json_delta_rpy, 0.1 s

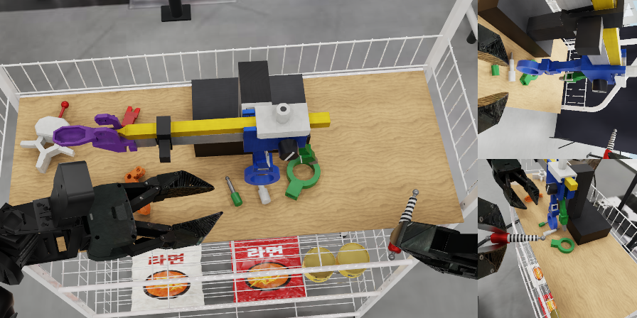R 399 -151 203, 42 49 -76, -26 -74 -62, 13. L 507 56 79, 24 -91 -34, -97 -26 0, 35. Camera 239 38 774, 43 -3 -90, -8 -100 0

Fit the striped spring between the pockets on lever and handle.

{"right": {"position": {"x": -1.1, "y": 6.4, "z": 1.4}, "rotation": {"roll": 2.9, "pitch": -2.0, "yaw": -1.4}, "grip": 0.00}, "left": {"grip": 0.38}}
